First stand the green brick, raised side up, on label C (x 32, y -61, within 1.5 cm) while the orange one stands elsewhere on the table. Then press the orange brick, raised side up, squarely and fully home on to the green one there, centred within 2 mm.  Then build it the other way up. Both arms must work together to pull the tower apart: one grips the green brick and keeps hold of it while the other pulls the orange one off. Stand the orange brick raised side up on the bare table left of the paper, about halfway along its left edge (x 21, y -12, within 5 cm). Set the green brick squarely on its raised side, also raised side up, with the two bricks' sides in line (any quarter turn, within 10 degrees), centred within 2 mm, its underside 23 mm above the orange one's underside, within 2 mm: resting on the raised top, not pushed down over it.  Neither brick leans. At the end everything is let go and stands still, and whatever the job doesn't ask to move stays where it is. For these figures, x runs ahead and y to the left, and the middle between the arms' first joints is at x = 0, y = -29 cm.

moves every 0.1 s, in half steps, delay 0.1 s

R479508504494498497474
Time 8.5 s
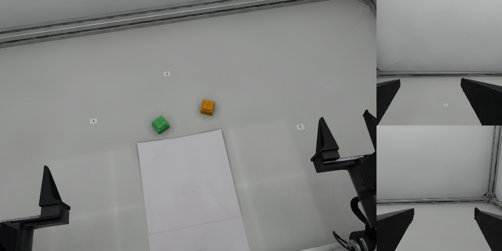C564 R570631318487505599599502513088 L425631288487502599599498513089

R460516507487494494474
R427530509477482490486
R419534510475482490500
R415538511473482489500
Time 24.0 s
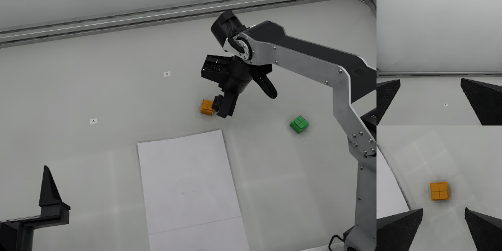C564 R515672347482598508532498595062 L425631288487502599599498513089

R474502499499492496500
R478502500499492496500
R478504500499494496500
R480504500499494496500
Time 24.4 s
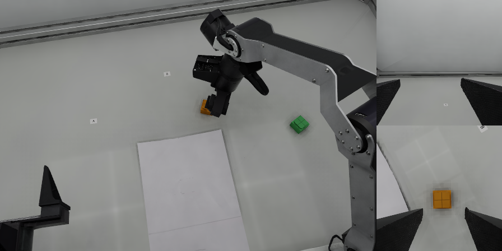C564 R511672347484599506528499596062 L425631288487502599599498513089

R482504499501494496500
R490500500500498500500
R494498501
R498496502
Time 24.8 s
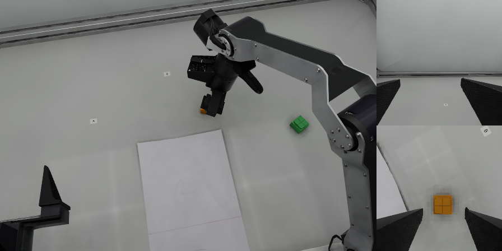C564 R509673347485599505526499596062 L425631288487502599599498513089

hold
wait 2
R498506498
R496514497502498500500
R494526497
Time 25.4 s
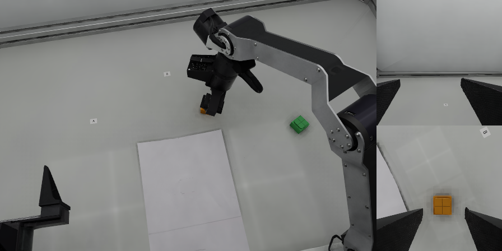C564 R509673348485599505526499596062 L425631288487502599599498513089

R495534495
R495536493 L516504503498504502463
R495532493 L530508505496508501463
R495526495498498500492 L553516510491514503477
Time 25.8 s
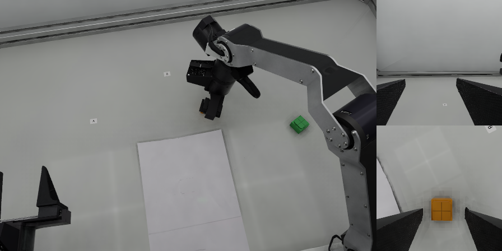C564 R508678348484599506526498597062 L426631288488502599599498512066

R494522497500498500492 L567520514489518504500
R494514497 L549512509493514505500
R497510495500498500490 L545512508493512505500
R496508497500498500490 L557514512493514505500
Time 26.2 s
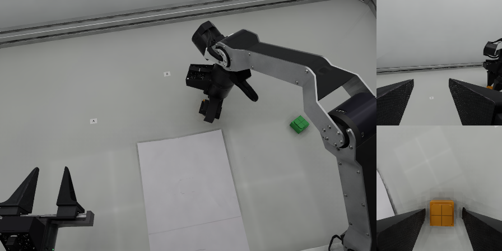C564 R508681348484599506526498597052 L437634290498508600600501502052

R494508497500498500494 L577522514489522504500
R497506495 L547514508493512503500
R497504495500500500460 L545512508493512503500
R497502495500500500460 L559512513493514503500
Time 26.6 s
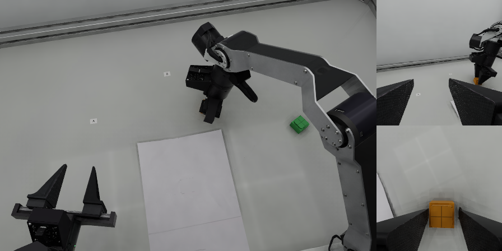C564 R508682348484599506525498597038 L448637292508514599600504492052

R494502497500498500470 L575520513489518504500
R494500497500498500470 L545512508493512503500
R496486497500500500470 L545508510493512503500
R497474495500502498490 L559510513493514503500
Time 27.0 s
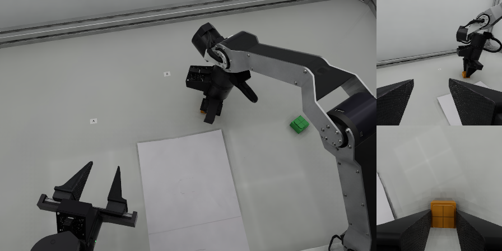C564 R508682347485599505525499597032 L458641294516520597598506482052

R494464499500504498490 L575516513489518504500
R492470501 L547508508494512501500
R508464499504508499490 L547506510496512501500
R528456493503516496490 L563510513494516501500
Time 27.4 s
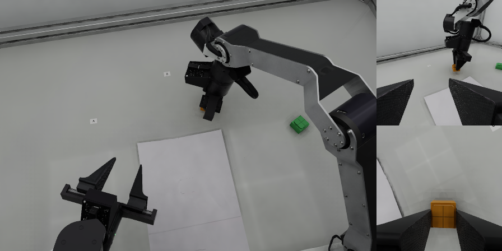C564 R508677347485599505527499596032 L468644296524526594596508474052

R536444490503518496490 L577518514489520504500
R525460496502512498490 L549506509494512501500
R540478495503514496490 L549504511494512501500
R561492489503520494490 L565510514492516501500
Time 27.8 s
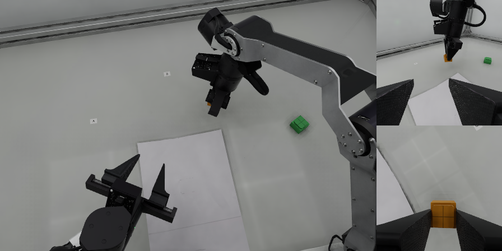C564 R513670346487599507535497594032 L479647298532532589593508464052

R576496483501526492490 L579518514489520502500
R550492493503518496490 L549508509496512501500
R548492494505516497490 L549504511496512501500
R559496490505520495490 L563508511493516503500
